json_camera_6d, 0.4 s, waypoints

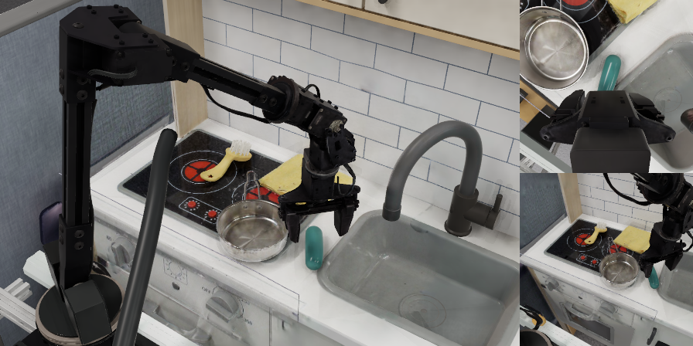R 71 67 839, 0 79 61, 98 -13 16, 51. Camera 625, 0 -79 -61
{"arm": {"position": [0.071, 0.067, 0.839], "rotation": [-0.207, -0.596, 0.775, 0.978, -0.127, 0.164], "gripper": 0.051}}

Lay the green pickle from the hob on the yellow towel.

{"arm": {"position": [0.074, 0.103, 0.861], "rotation": [-0.206, -0.597, 0.776, 0.979, -0.125, 0.164], "gripper": 0.051}}
